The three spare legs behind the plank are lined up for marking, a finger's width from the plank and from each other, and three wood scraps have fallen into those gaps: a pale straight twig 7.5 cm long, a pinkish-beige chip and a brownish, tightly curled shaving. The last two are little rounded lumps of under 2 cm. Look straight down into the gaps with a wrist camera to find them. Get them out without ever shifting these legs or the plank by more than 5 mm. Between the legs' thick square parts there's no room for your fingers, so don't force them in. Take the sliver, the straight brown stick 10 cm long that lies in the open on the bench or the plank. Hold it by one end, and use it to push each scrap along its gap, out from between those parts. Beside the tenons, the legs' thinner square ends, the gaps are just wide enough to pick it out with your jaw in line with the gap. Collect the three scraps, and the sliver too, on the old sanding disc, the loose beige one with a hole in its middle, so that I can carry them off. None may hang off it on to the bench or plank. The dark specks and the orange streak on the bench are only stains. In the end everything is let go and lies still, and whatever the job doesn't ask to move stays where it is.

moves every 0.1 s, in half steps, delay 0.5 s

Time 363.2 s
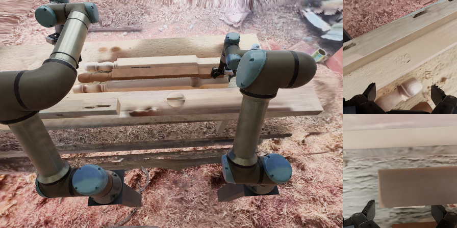C561 R573750451500599489400500500088 L362690430480590462412500547088

R500502498500502500460
R500502498500502500460
R500500498500500500460
R500500498500500500460
R500500498500500500460
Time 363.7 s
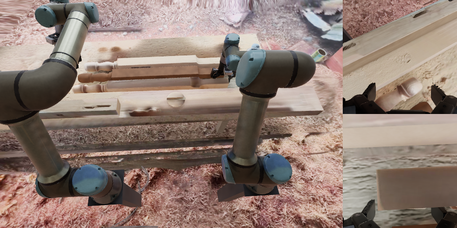C561 R573752451500599489400500500088 L362690430480590462412500547088

hold
hold
hold
hold
R502488500
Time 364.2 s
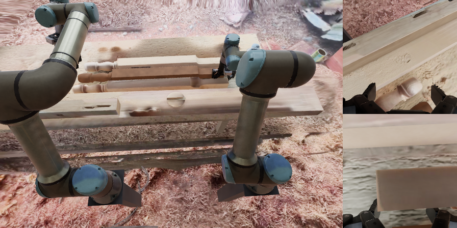C561 R573752451500599490400500501074 L362690430480590462412500547088

R502476502
R502466502
R501464504
R501464504
R501468504
R501468504
R501466504
R501462504
R501462504
R501464504
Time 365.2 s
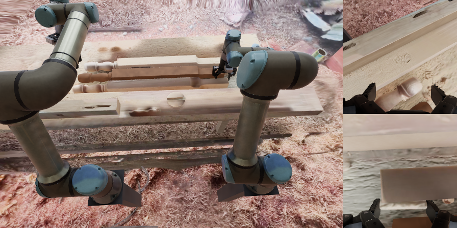C561 R573745451500599489400500501074 L362690430480590462412500547088

R501470504
R499470504
R499466504
R501462504
R501462504
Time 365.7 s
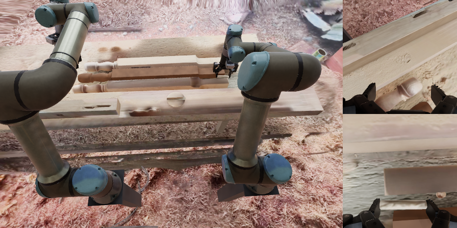C561 R573738452500599489400500501074 L362690430480590462412500547088

R499464504
R499468504
R500480500
R500490500
hold
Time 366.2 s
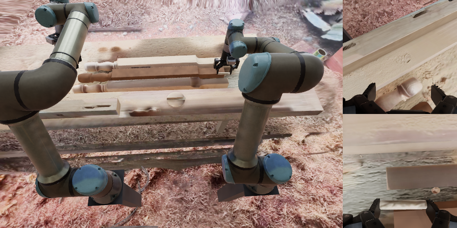C561 R573732453500599489400500501074 L362690430480590462412500547088

hold
hold
R476496495
R416492476502498498490
R334486447506496499490
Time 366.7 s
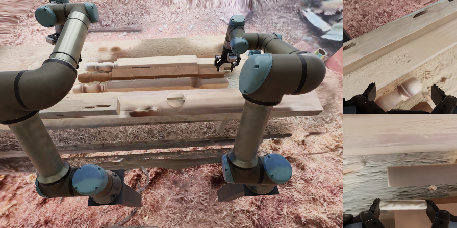C561 R573727453500599489400500501074 L362690430480590462412500547088

R266480409508496499490
R237476375510496501490
R240476347510496501490
R272478337510494503490
R321482352508496503490
R389488398504498503490
R450496453
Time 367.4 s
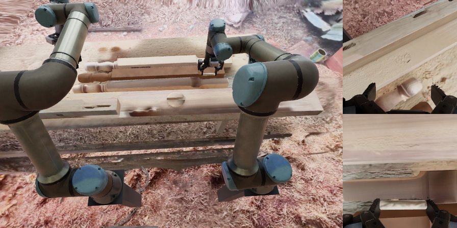C561 R542725442500600493400500499074 L362690430480590462412500547088

R489500488
hold
hold
hold
hold
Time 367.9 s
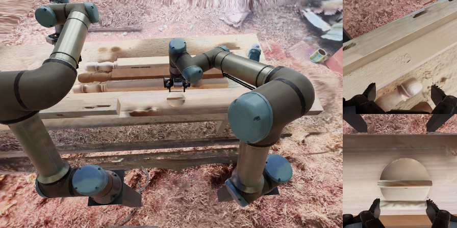C561 R500721412499600498400499496074 L362690430480590462412500547088

R498512500
R498524502
R498534502
R498526500
R498526500
R498526500
R500526498
R500520498
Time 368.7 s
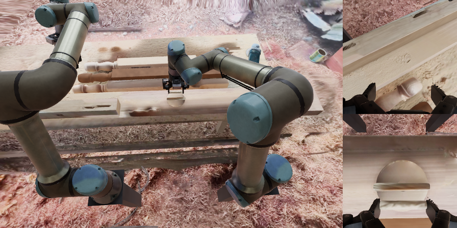C561 R499723412499600499400499496074 L362690430480590462412500547088

R500516498
R500514500
R500510498
R500506500500500500514
R500504500500500500514
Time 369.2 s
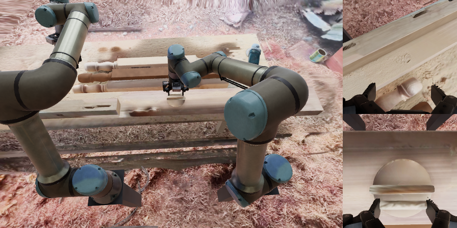C561 R499728412499600499400499496074 L362690430480590462412500547088

R498502500500500500514
R500502498500500500511
R500490498
R500478500
R500466500
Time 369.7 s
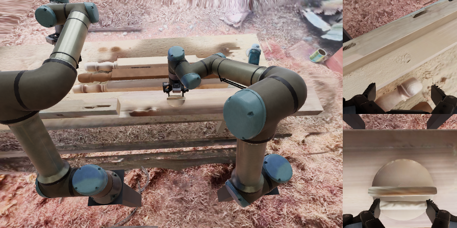C561 R499730412499600499400498496075 L362690430480590462412500547088

R498464502
R500464500
R498464502
R500476500
R498486502
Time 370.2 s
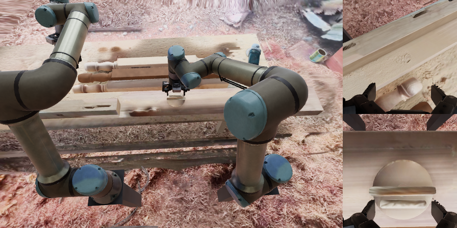C561 R499728411499600499400499496088 L362690430480590462412500547088

R500496500
hold
hold
hold
hold
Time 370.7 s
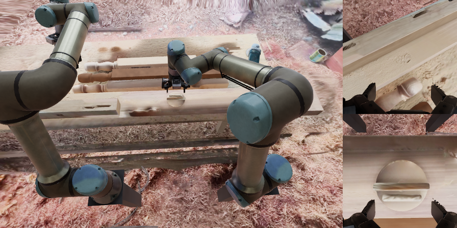C561 R499722412499600499400499496088 L362690430480590462412500547088

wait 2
R514500532
R555504613
R622510713
R692520777500500498500
R644516687
R664522670
R671526649500500498500
R653520632
R590516567
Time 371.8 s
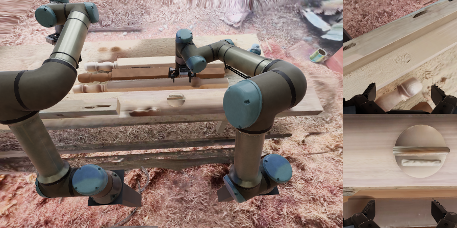C561 R513722436498600499400498496088 L362690430480590462412500547088

R531508520
R526506518
R502504498
hold
hold
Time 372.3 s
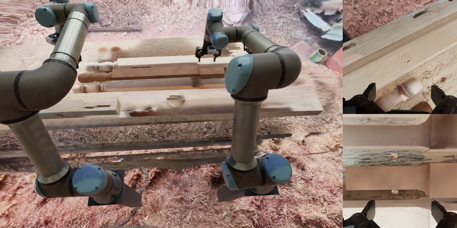C561 R547726472500600500400500496088 L362690430480590462412500547088

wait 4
R500514500500500500460
R500526498500500500460
R500534498500500500460
R500534498500500500464
R500524500500500500479
R500524502500500500489
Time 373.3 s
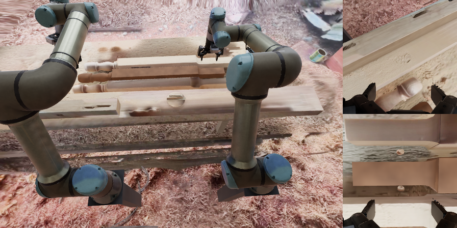C561 R551727474500600500400500496088 L362690430480590462412500547088

R500526502
R500534500
R500534500
R500532500
R500522502
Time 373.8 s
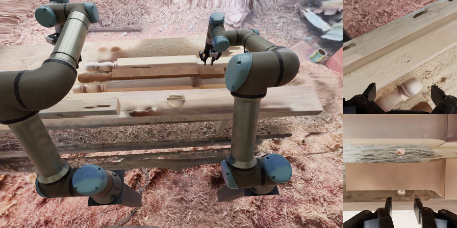C561 R551733474500600499400500496037 L362690430480590462412500547088

R500522502
R500526502
R500532500
R500532500
R500532500
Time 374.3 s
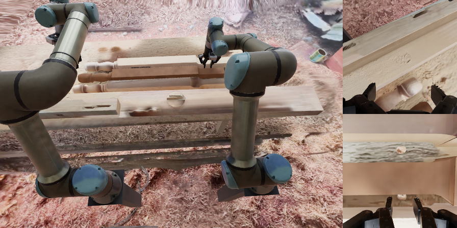C561 R551740474500600499400500496036 L362690430480590462412500547088

R500522502
R500516502
R500512502
R500510502
R500506500
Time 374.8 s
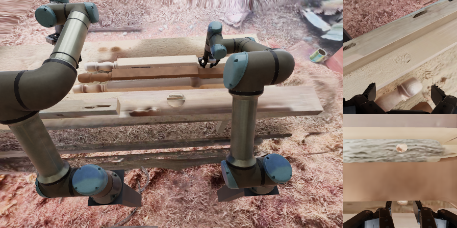C561 R551746474500600499400500496036 L362690430480590462412500547088

hold
R500502500
hold
R500502502
R500502502500500500464
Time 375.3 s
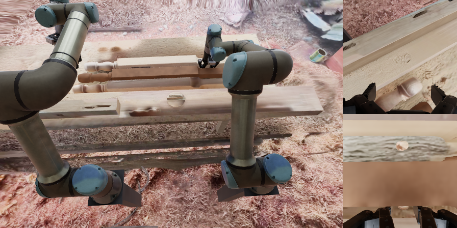C561 R551750474500600499400500496036 L362690430480590462412500547088

R500500502500500500464
R500498502500500500464
R500500500500500500479
R500500500500500500483
R500500500500500500483
R500500500500500500483
hold
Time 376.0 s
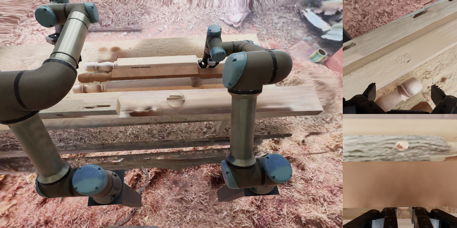C561 R551750474500600499400500496019 L362690430480590462412500547088

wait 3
R500488500
R500476500
R500464500
R500460502
R500462502
R500462502
R500462500
R500464500
R500466502
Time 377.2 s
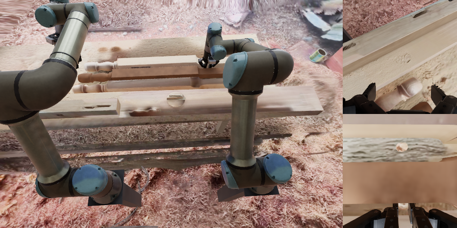C561 R551748474500600499400500496018 L362690430480590462412500547088

R500464502
R500462502
R500462500
R500462502
R500462500
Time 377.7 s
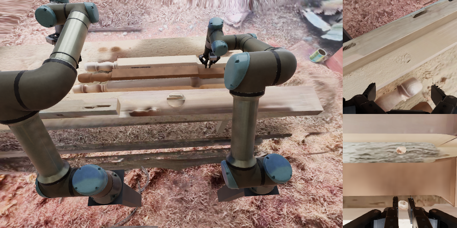C561 R551739474500600499400500496018 L362690430480590462412500547088

R500462502
R500466500
R500476502
R500488500
R500494500
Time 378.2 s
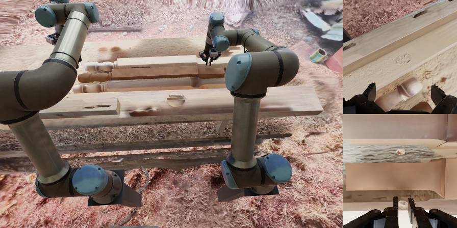C561 R551732474500600499400500496018 L362690430480590462412500547088

R500496500
R500496500
hold
hold
hold
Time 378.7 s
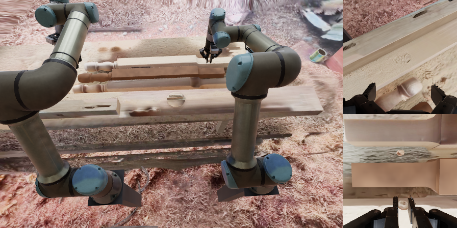C561 R551728474500600499400500496018 L362690430480590462412500547088

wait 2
R463494475
R376480404
R277464302
R326472339
R323472290500500502490
R333476249
R354480274
R407488313
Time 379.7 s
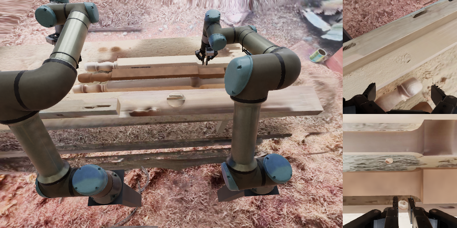C561 R538725464500600499400500496018 L362690430480590462412500547088

R445496371
R455498389
R489498474
hold
hold
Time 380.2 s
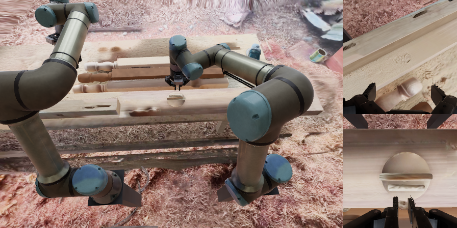C561 R501719415499600499400499496018 L362690430480590462412500547088

hold
R500512500
R500524500
R498536500
R498528498
R500528498
R500526498
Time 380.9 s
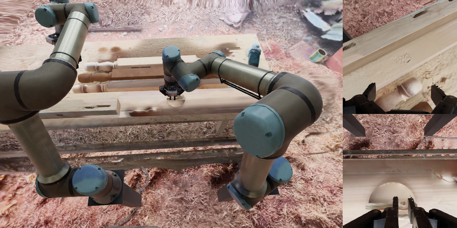C561 R495719400499600499400499496018 L362690430480590462412500547088

R500528500
R498520500
R500518498
R500514498
R500512498
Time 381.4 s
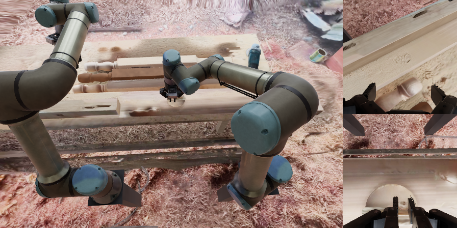C561 R495724400499600499400499496018 L362690430480590462412500547088

R498506500498500502514
R500504500498500502512
R500502500498500502512
R502502500500500500505
R500490500
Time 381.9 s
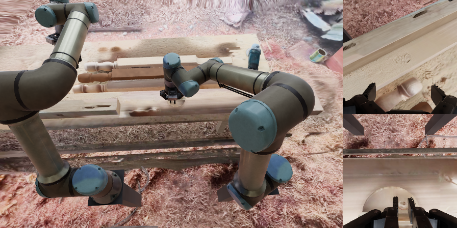C561 R495728400499600499400499496018 L362690430480590462412500547088

R500478500
R500466500
R500464500
R500464500500500500511
R498464502500500500511
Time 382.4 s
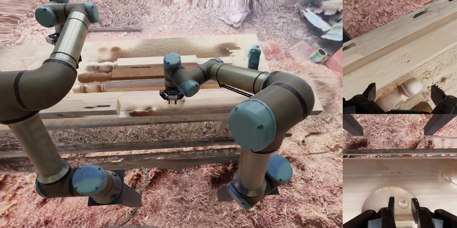C561 R495728400498600499400498496029 L362690430480590462412500547088

R498476502500500500511
R498488502
R500498500
hold
hold
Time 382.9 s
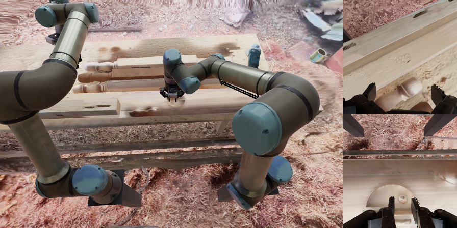C561 R495722400498600498400498496034 L362690430480590462412500547088

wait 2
R518502529
R569508600496500497500
R645520690493500495500
R719532742489500494500
R661524664492500497500
R678526644492500499500
R681526620490500501500
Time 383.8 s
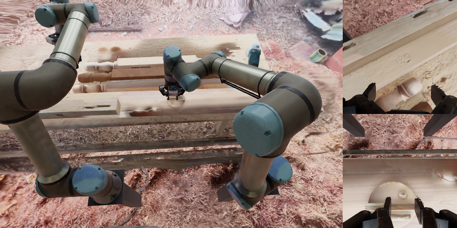C561 R497720403498600498400498496040 L362690430480590462412500547088

R693526624490500501500
R592516551
R525508511
R502504498
hold
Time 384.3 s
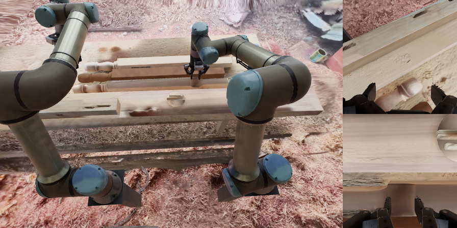C561 R534724442501600492400500495040 L362690430480590462412500547088

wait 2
R500514498
R501526496
R501534496
R501534496
R501524496
R501524496
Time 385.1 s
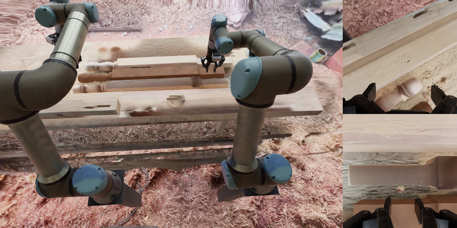C561 R552727453500599489400500495040 L362690430480590462412500547088

R501526496
R501534496
R501534496
R500532498
R500530498
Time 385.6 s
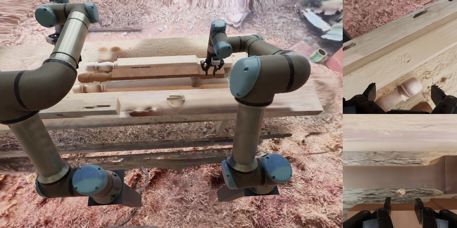C561 R552733452500599489400500495040 L362690430480590462412500547088

R501532496
R499534496
R499534496
R498530498
R501524496
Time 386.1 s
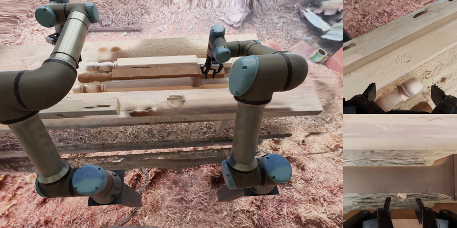C561 R552740452500599489400500495040 L362690430480590462412500547088

R500518498
R500512498
R500508500
R500504500
R500502500
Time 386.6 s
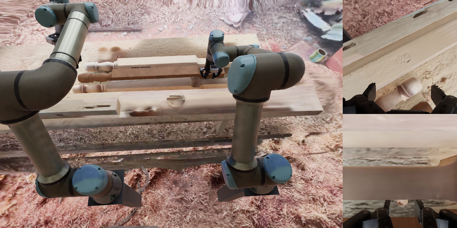C561 R552747451500599489400500496040 L362690430480590462412500547088

R498502500500500500460
R500502500500500500460
R500502500500500500461
R500500500500500500475
R500500500500500500482
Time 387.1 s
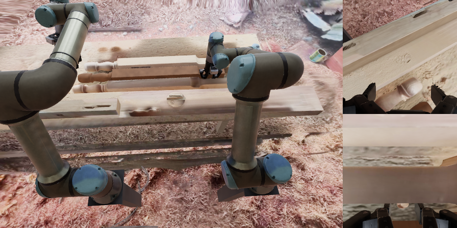C561 R552749451500599489400500496040 L362690430480590462412500547088

R500500500500500500482
R500500500500500500482
hold
hold
hold
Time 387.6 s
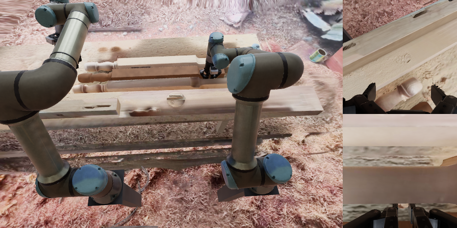C561 R552749451500599489400500496018 L362690430480590462412500547088

hold
R500488500
R500476502
R499464504
R499462506
R499462506
R499462506
R499460506
R499468504
R499468504
R499468504
R499462504
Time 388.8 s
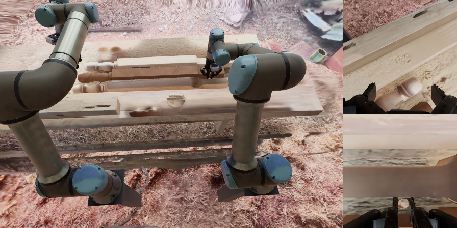C561 R552743451500599488400500496018 L362690430480590462412500547088

R499462504
R499460506
R499460506
R499462506
R499468504
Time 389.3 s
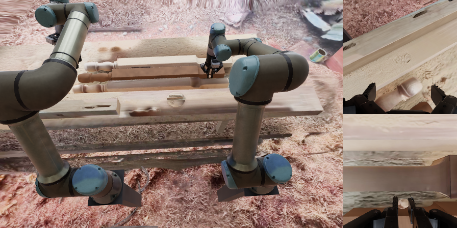C561 R552736452500599488400500496018 L362690430480590462412500547088

R500480502
R500490500
R500494500
R500496500
R500496500
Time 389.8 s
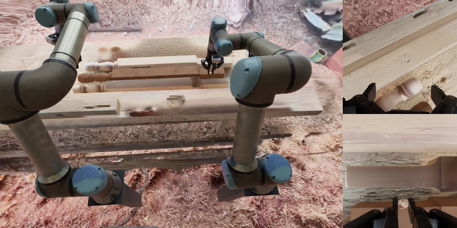C561 R552729453500599488400500496018 L362690430480590462412500547088

hold
hold
hold
hold
R472494482502500500490
R404480432506500499490
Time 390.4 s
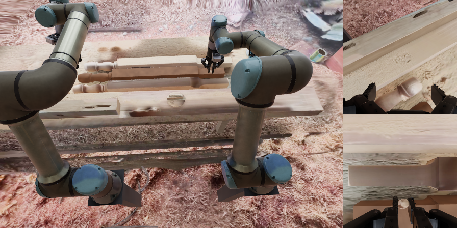C561 R552727453500599489400500496018 L362690430480590462412500547088

R323466361510500499490
R280458294512500502490
R355472353508500501490
R374476343508500503490
R396482346508500503490
R397482336505500505490
R456492423
